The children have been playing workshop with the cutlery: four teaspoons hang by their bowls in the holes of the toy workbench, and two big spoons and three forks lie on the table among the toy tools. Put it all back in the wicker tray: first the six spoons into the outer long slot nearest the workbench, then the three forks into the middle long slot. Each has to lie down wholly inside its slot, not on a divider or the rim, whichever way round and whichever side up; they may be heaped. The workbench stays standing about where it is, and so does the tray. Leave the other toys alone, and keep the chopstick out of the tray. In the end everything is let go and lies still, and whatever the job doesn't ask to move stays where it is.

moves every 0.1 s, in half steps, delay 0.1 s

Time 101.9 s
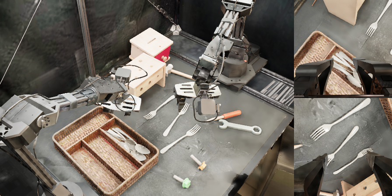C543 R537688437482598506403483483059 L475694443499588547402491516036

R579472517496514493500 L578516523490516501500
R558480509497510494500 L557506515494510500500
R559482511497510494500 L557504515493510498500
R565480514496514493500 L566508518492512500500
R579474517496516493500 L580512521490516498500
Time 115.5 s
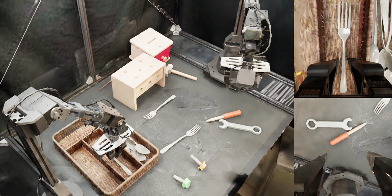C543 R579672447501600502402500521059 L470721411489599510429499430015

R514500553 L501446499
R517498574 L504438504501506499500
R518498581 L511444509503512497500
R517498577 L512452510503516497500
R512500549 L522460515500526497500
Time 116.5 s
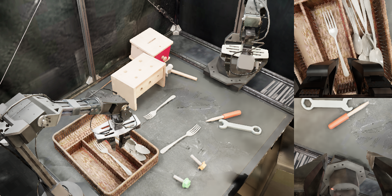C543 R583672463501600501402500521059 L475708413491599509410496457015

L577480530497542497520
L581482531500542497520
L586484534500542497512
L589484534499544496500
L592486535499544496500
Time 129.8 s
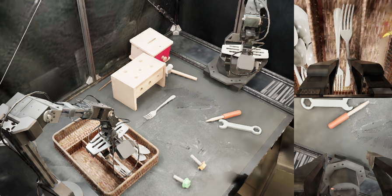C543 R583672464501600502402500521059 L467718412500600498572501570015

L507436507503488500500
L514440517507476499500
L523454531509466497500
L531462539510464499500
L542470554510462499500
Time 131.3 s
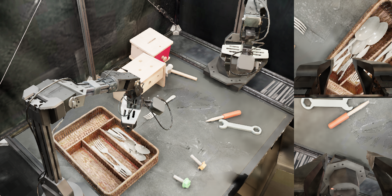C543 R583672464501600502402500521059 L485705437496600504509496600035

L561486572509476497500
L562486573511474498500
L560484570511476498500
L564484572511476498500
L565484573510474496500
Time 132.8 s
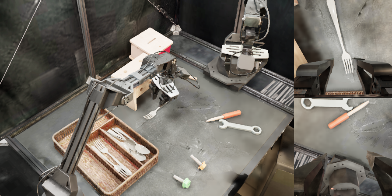C543 R583672464501600502402500521059 L511712473489599507446488583035

L529474525510486496500
L526470522512490495500
L525472518513488496500
L523474516513484496500
L523476516513482496500
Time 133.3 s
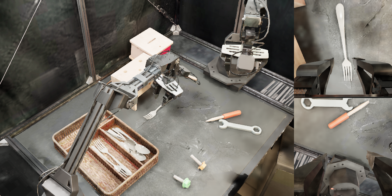C543 R583672464501600502402500521059 L513714477487599508436486575035

L523476516510484496500
L521470514510490496500
L518468511510498496500
L517464509510500496500
L517462509510502496500
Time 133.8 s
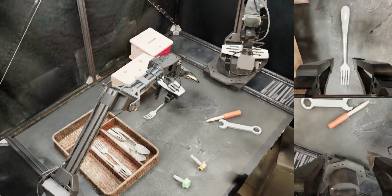C543 R583672464501600502402500521059 L514716478486599507429484568035

L518462508509502495500
L518464508509502495500
L517466506509502495500
L510470505507502496500
L505472506506500497500
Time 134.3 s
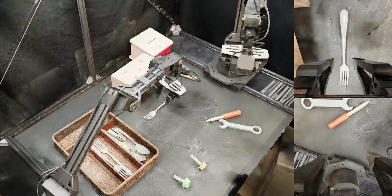C543 R583672464501600502402500521059 L515715478487599510429484569035

L501482504
L500492503
L500494503
L499498501
hold
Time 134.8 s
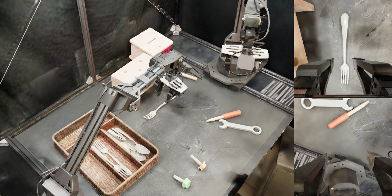C543 R583672464501600502402500521059 L516712479487599511429483568035

hold
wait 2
L496522501
L496544501
L490558501
L489566500
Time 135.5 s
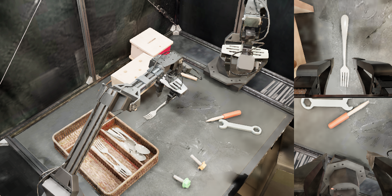C543 R583672464501600502402500521059 L516715480488598513429483568035

L487558498
L487556495
L486550494494498503500
L486544494494498503500
L486540494493498504492
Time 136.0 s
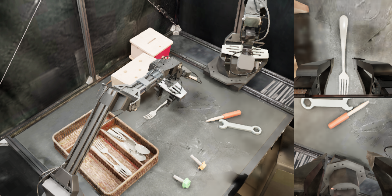C543 R583672464501600502402500521059 L516719480490598515429482568035

L488538492493500504492
L489538491493500504486
L488536492494500505490
L489536491494500505494
L489536491493500504500
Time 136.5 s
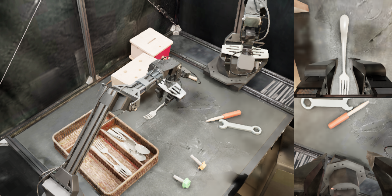C543 R583672464501600502402500521059 L516720481490598515429482568019

L488536492493498504500
L492526494
L495516494497500503481
L497510497499500501481
L497506497499500501493
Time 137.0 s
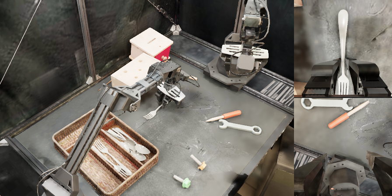C543 R583672464501600502402500521059 L515724480488599512429483568006

L499504499499500501494
L499506499499500501494
L499506499
L500490497
L502478493
L508454485
L515428481
L524404473
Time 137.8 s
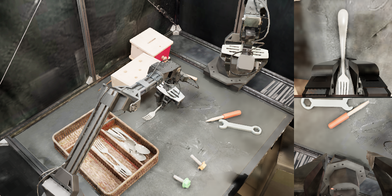C543 R583672464501600502402500521059 L514723478486599509429483568006

L535388467506502495494
L529412476507502493494
L522440488507502493494
L513458499506500495494
L510464502506500495494
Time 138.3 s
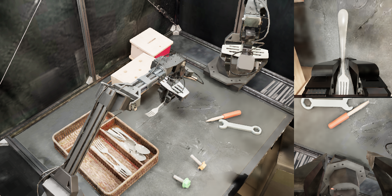C543 R583672464501600502402500521059 L517713473486599509429483568006

L511464503506500495494
L510464505506500495494
L511470503504502496494
L510478502
L507486502
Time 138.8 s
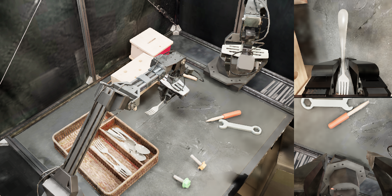C543 R583672464501600502402500521059 L517710473487599510429483568006

L504490502
L504496502
hold
hold
L499504499
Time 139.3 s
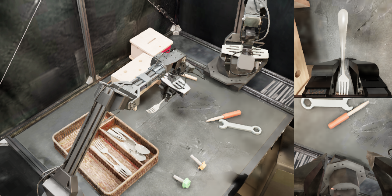C543 R583672464501600502402500521059 L518708473488599512429483568006

hold
L499504499
L499504499
L499504499
L497504500
L500502500
L499504499
L495486494500484497494
L492464491500470497494
L481446479500460494494
L473436474502458493494
L459434462502456493494
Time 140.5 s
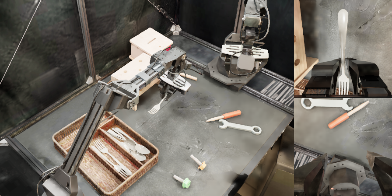C543 R583672464501600502402500521059 L517703470488599509418485555006

L447444451500454494494
L440456447499456496494
L438462445500460494494
L449476457500470497494
L449482454500470497494
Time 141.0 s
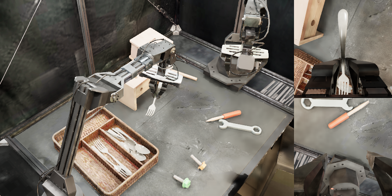C543 R583672464501600502402500521059 L507692459489599507405488528006

L445488447497468497494
L447488451497470497494
L444492451497470497494
L441498445497468497494
L444502448499470499494
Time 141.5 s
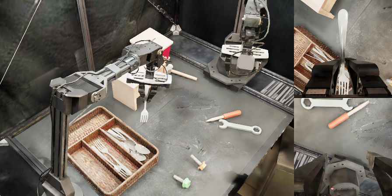C543 R583672464501600502402500521059 L497687448491599505401491507006

L444508446499468499494
L440514441497466497494
L444518446496470498494
L444524448496468498494
L440534444496464498494
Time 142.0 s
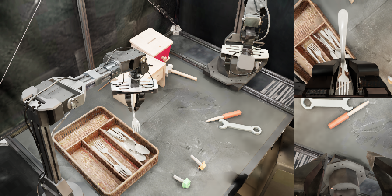C543 R583672464501600502402500521059 L486687436494600504401495485006

L449534451496470498494
L451544453494468500494
L448554450494466500494
L455550457494470500494
L458560460494470500494
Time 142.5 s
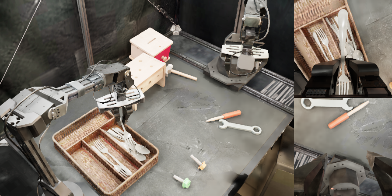C543 R583672464501600502402500521059 L477692425496600503407498462006

L459572459494466500494
L465568465494470500494
L471570472493472501494
L477572478493474501494
L478570479493476501494
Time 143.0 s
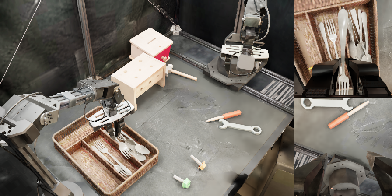C543 R583672464501600502402500521059 L471702419499600504417501444006

L479566481491480503494
L482552484491486503494
L485546487491488503494
L485544487493488504494
L486544488491488505494
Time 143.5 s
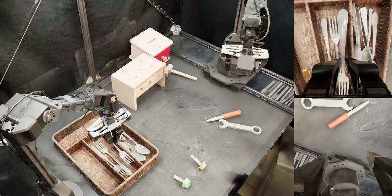C543 R583672464501600502402500521059 L470710417501600504423503436006

L488542487491490505494
L488542487490492504494
L486540485490492504494
L485540484490490504494
L486534485491492505494
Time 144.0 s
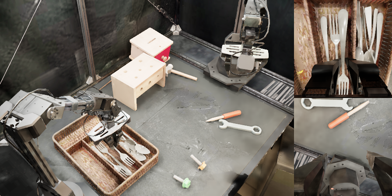C543 R583672464501600502402500521059 L470714417501600504427504432006

L486530485491494505494
L488526487491496505494
L488524487491496505494
L486522485491496505494
L486522485491498505494
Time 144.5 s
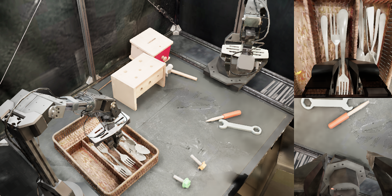C543 R583672464501600502402500521059 L470716417501600504428503431006

L490516490493498504494
L492510494
L494506497
hold
hold
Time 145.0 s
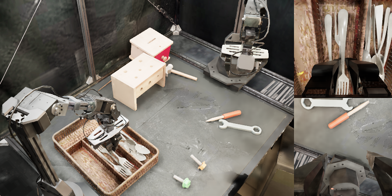C543 R583672464501600502402500521059 L468718416499600500429500430006

hold
hold
L500500500500500500514
L500500500500500500509
L500500500500500500506
hold
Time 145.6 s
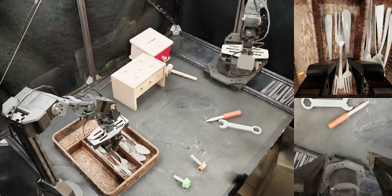C543 R583672464501600502402500521059 L468718416499600500429499430015

hold
hold
L503474500
L501450501
L489420502503504497500
